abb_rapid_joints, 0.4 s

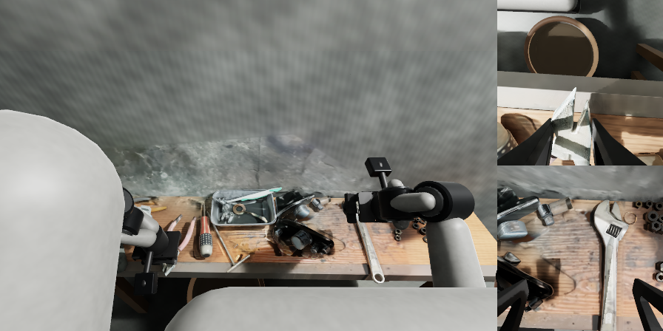R joints 25 18 11 -149 37 89 19, 418 -222 156, 53 3 -85, 3 -100 -1, 89. L joints -34 69 -66 -102 -79 -41 -28, 333 274 45, 0 -7 -100, -2 100 -7, 32. Torso joints 562. Base. Camera 64 60 671, 70 1 -71, 0 -100 -1
T_ROB_R: MoveAbsJ [24.6,18.3,11.1,-149.3,36.7,89.1,19.1], vmax, fine, tool0;
T_ROB_R: g_MoveTo 89.3;
T_ROB_L: MoveAbsJ [-33.7,68.8,-66.2,-101.5,-79.4,-40.7,-27.7], vmax, fine, tool0;
T_ROB_L: g_MoveTo 32.1;
Set_torso [562.5];
Set_base [0.0,0.0,0.0];

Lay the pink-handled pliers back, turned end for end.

T_ROB_L: MoveAbsJ [-33.9,69.0,-66.1,-101.6,-79.2,-40.9,-27.9], vmax, fine, tool0;
T_ROB_L: g_MoveTo 0.0;
